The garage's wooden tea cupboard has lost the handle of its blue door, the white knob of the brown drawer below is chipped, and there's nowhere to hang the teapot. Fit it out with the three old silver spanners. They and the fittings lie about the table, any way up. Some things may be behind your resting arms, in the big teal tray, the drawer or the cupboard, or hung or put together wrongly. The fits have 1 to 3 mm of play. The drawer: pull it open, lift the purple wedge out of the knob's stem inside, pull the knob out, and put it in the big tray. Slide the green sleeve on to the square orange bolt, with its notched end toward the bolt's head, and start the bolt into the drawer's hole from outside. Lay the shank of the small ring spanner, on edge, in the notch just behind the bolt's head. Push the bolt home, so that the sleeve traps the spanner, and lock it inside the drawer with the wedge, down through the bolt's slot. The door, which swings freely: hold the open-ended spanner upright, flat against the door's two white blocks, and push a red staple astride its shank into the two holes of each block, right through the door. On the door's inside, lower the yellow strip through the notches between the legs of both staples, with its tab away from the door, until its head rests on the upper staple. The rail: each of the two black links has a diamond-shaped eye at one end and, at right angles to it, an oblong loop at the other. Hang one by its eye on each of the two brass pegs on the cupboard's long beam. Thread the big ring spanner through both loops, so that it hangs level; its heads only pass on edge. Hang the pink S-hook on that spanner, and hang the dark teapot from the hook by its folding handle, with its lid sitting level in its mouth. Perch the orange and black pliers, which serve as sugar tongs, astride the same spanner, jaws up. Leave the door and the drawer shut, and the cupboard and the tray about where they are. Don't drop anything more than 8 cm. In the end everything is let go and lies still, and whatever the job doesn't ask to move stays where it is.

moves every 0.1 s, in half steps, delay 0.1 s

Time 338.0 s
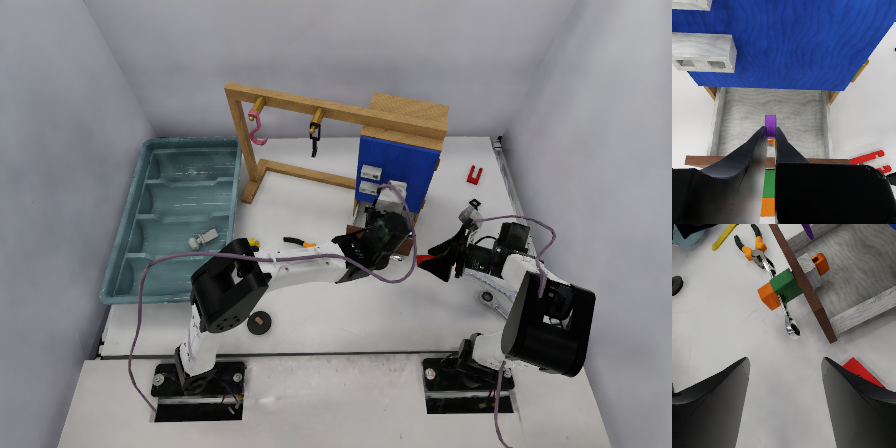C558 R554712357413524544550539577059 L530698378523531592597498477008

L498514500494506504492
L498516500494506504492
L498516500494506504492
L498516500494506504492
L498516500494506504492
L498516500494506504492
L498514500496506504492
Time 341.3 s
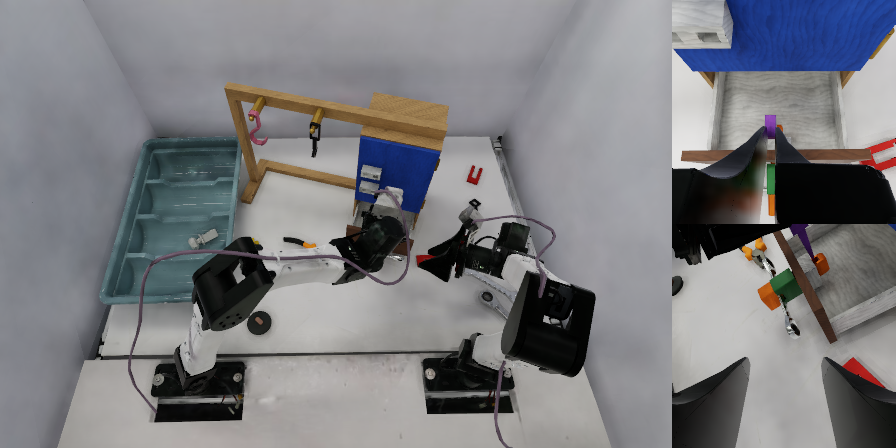C558 R554712357413524544550539577059 L528705378524535590597501474008

L508492506504498494492
L506492504504498494492
L506490504504498494492
L506492504504498494492
L506492504504498496492
L506492504504498496492
L506492504504498496492
L506492504504498496492
L506490504504498496492
L504492504
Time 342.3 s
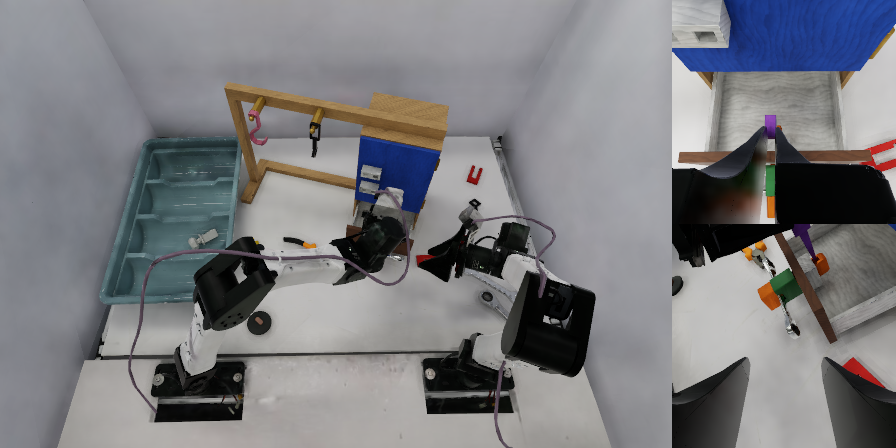C558 R554712357413524544550539577059 L528706379525535591596500474008

L504490504
L502490502
L502490502
L502492502
L502490502
L502492502
L502492502
L502492502
L502492502
L502492502
L502492502
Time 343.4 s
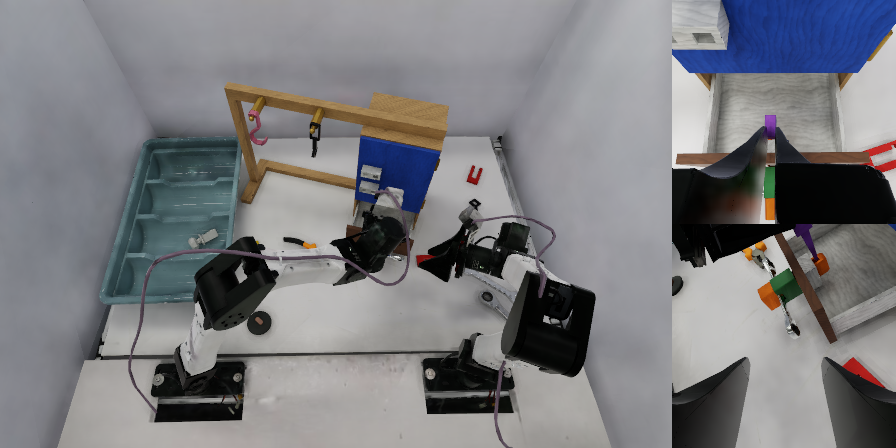C558 R554712357413524544550539577059 L529705379525534591596500474008

L500492502
L502494502
L502494502
L502496502
L502498504500500498492
L502496504
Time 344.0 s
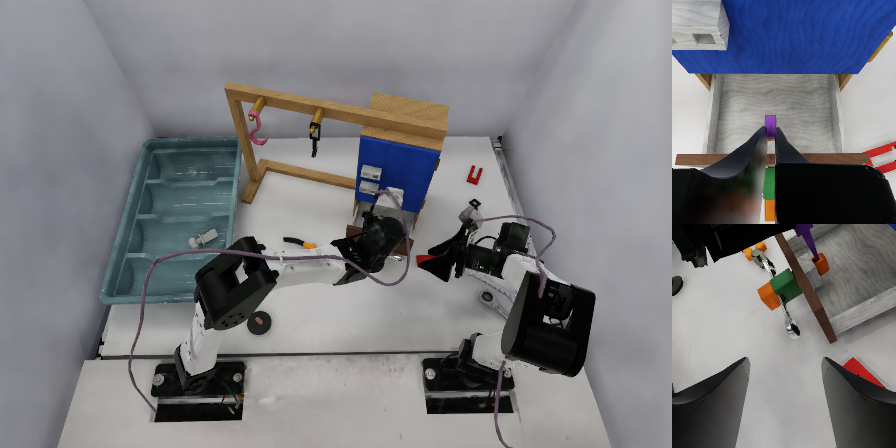C558 R554712357413524544550539577059 L529706379525534591597500474008

L502496502
L502494502
L502494502
L502494502
L502494502
L502494502
L502496502
L502494502
L502496502
L502496502
L502496502
L502496502
L502496502
L502496502
L502494502
L502494502
L502496502
L502496502
L502496502
L502496502
L502496502
L502496502
L502496502
L502496502
L502496502
hold
L502500498
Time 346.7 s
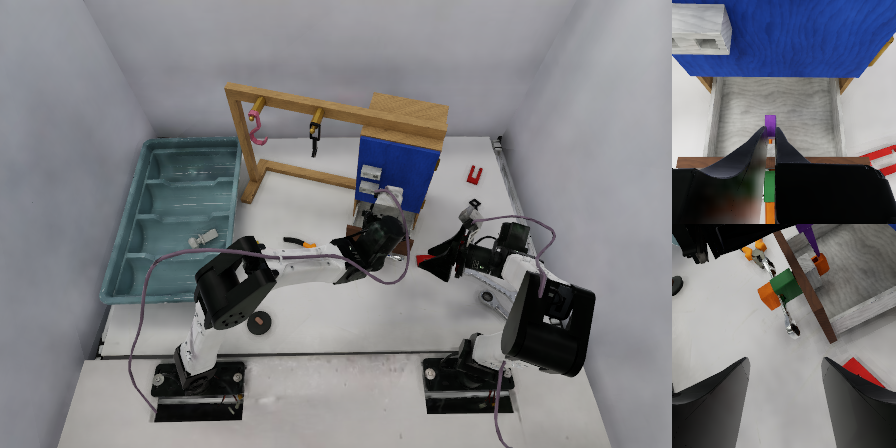C558 R554712357413524544550539577059 L529705380524533591597499475008

L502502496
L502502496
L504500498
L504500498498500500492
L504500498
L502502496
L500510494
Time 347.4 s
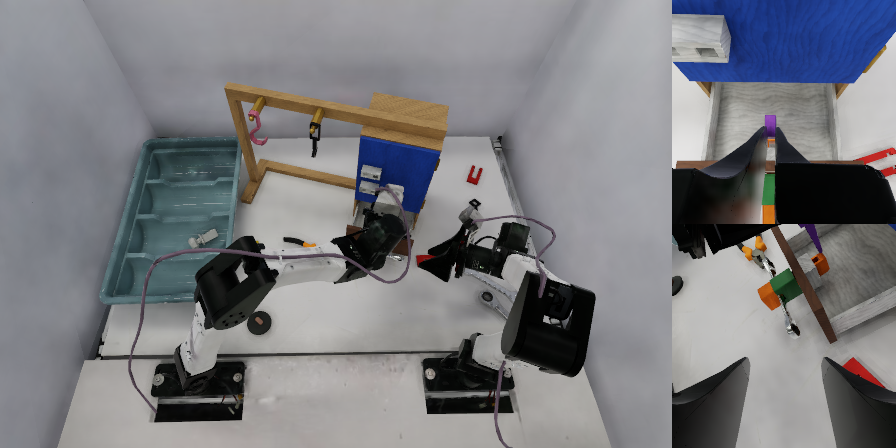C558 R554712357413524544550539577059 L529703380525532591597498474008

L498512494
L498512494
L498512494
L498512494
L498512494
L500510494
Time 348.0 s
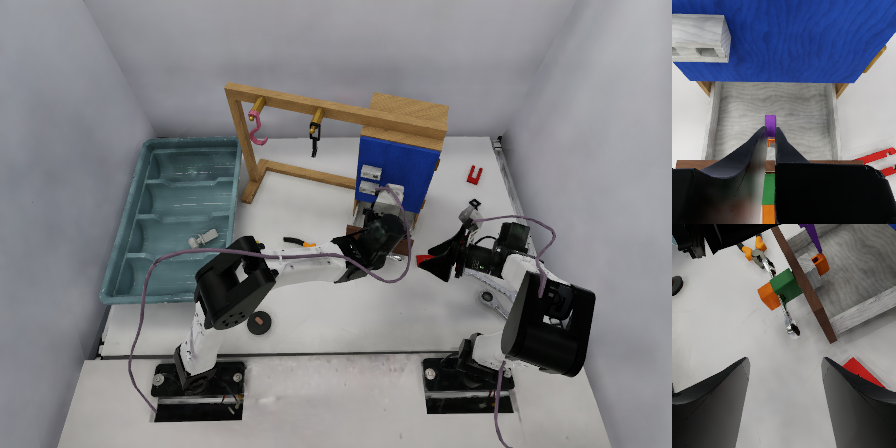C558 R554712357413524544550539577059 L529704380525533591597498475008

L500506496
L502504496
L502502496
hold
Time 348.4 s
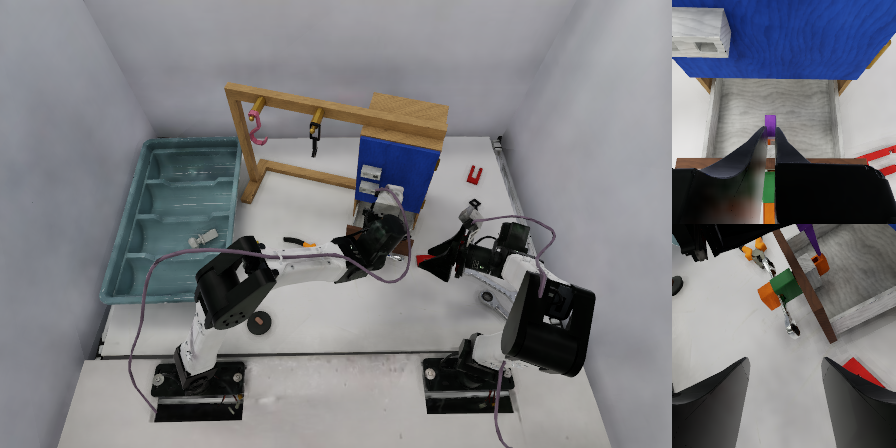C558 R554712357413524544550539577059 L529705380524534591597499475008

hold
hold
hold
hold
hold
L502500496
L502500494502500500492
L502500494
L500500496
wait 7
L496502498
L494504498
L494506498
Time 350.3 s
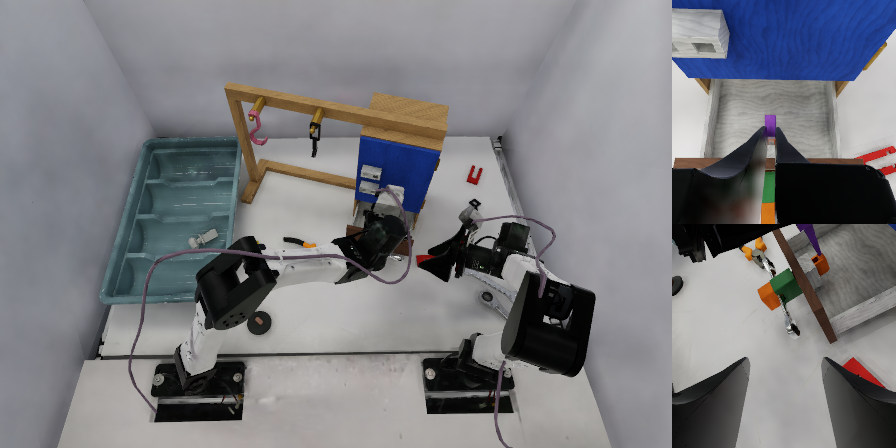C558 R554712357413524544550539577059 L529704380524533591597498475008

L496506498
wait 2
L498502496
L498500494
L498502492500502500492
L498502492
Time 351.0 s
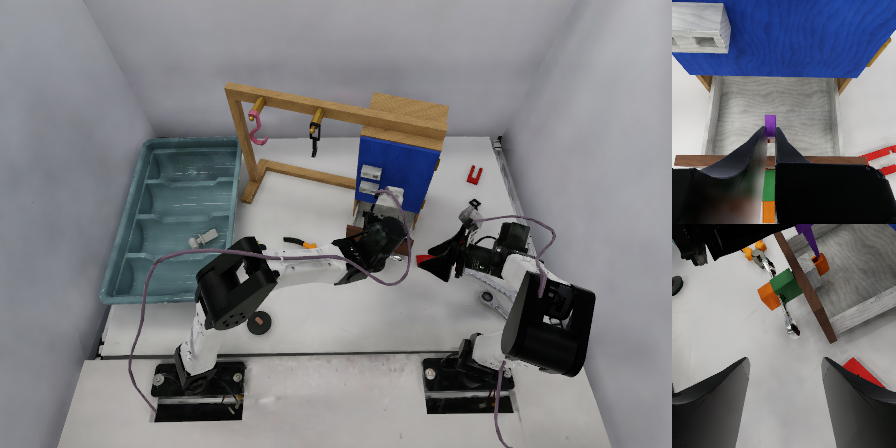C558 R554712357413524544550539577059 L529705379524533591597499475008

L498504494
L500502498
L502500500
L500504500
